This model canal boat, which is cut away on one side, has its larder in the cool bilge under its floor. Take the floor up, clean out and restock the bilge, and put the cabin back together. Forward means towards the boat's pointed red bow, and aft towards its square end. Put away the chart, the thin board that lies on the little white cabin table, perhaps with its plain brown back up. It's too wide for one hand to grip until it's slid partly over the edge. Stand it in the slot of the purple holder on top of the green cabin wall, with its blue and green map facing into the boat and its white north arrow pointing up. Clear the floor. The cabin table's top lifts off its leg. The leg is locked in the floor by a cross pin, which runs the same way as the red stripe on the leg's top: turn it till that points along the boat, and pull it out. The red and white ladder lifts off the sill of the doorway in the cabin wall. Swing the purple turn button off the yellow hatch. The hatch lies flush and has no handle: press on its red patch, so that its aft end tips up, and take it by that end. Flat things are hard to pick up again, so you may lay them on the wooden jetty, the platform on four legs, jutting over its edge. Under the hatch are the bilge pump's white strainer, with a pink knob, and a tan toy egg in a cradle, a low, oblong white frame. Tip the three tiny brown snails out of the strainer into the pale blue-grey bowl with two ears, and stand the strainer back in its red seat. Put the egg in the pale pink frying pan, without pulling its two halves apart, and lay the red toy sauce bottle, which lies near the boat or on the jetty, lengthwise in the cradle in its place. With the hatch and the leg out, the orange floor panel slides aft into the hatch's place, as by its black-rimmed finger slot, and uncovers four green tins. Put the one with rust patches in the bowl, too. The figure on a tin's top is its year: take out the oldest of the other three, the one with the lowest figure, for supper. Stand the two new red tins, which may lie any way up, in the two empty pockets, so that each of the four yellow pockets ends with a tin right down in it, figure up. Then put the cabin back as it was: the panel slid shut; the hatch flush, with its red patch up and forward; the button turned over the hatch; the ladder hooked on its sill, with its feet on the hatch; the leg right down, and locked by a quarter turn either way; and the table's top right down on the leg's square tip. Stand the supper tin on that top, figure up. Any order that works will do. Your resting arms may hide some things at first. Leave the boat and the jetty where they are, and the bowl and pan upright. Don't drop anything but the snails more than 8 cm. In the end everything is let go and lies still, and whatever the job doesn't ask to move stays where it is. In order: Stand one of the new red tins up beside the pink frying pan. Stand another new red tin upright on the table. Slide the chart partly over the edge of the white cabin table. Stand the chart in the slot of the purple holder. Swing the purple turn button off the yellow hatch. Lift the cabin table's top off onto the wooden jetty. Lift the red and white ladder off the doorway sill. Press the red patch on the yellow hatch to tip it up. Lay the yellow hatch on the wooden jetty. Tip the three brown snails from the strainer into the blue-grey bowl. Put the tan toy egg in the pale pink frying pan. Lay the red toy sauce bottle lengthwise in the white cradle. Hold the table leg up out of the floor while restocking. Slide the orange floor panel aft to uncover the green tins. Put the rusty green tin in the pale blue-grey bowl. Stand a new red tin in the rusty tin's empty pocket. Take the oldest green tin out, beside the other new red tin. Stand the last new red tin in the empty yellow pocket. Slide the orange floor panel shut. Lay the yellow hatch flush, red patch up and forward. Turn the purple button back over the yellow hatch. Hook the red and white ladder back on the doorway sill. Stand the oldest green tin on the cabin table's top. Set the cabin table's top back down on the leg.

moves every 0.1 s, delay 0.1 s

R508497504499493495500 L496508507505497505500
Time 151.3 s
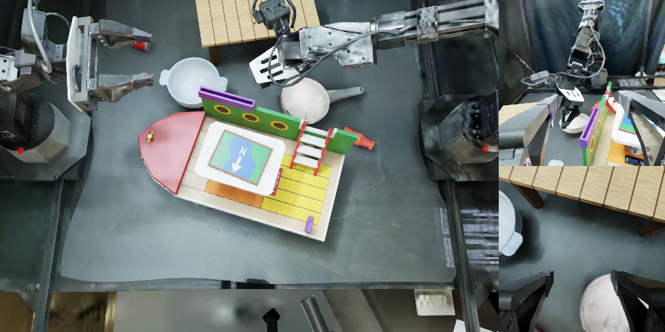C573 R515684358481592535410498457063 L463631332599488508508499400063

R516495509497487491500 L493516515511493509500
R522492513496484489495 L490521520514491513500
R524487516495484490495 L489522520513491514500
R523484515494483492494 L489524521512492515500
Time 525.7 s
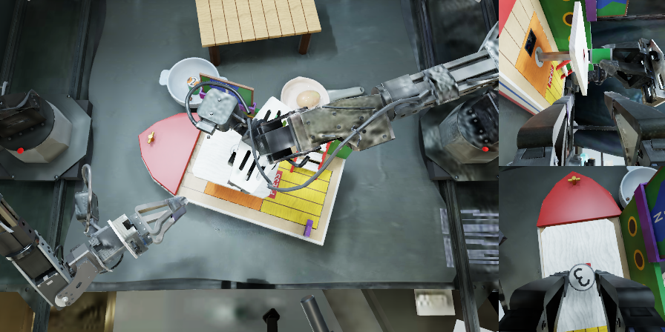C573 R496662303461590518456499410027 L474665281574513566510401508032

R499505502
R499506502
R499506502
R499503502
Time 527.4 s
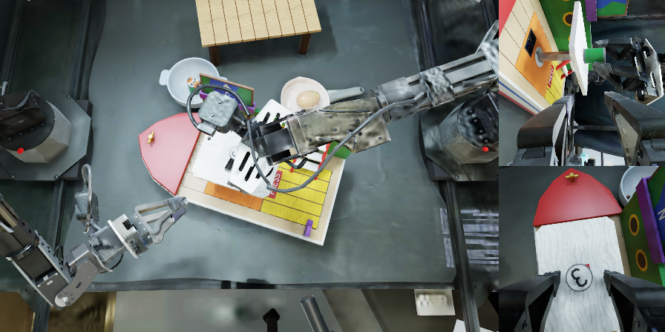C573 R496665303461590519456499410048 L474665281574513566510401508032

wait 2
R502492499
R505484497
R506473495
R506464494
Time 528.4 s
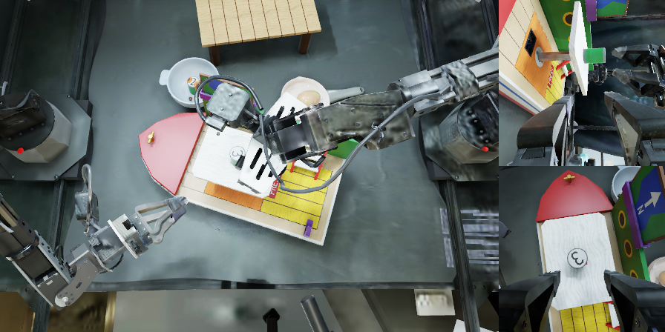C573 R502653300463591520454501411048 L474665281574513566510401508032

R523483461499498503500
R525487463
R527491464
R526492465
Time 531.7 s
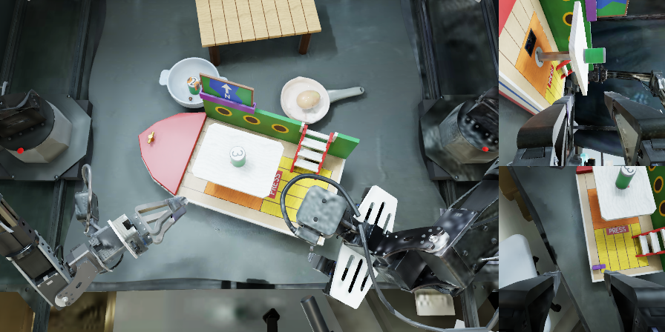C573 R528647264461590519456499410048 L474665281574513566510401508032

hold
hold
hold
hold
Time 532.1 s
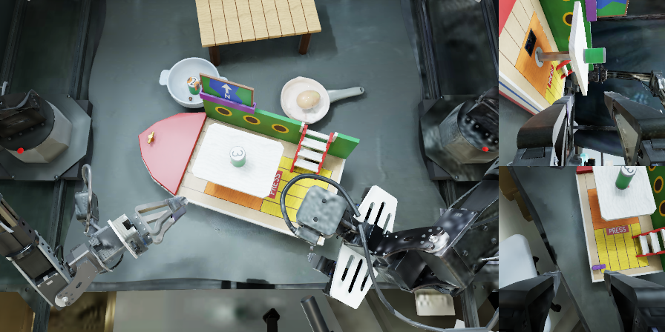C573 R528647264461590519456499410048 L474665281574513566510401508032

done
